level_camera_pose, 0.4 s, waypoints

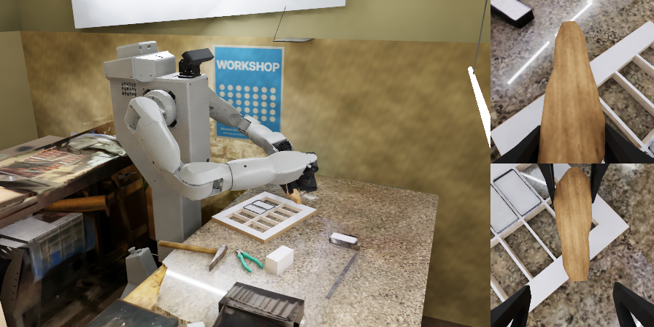R 217 709 1612, -8 79 61, 99 0 14, 68. L 203 762 1735, 11 65 -75, -99 -1 -15, 49. Base. Head -6 50. Camera 873, 0 34 94, 100 0 0
R554677653492579561599500514068 L551690684511565425401499485049 B500500500 E500500

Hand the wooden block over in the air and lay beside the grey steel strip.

R554677653492579561599500514069 L550691684511565425401499485023
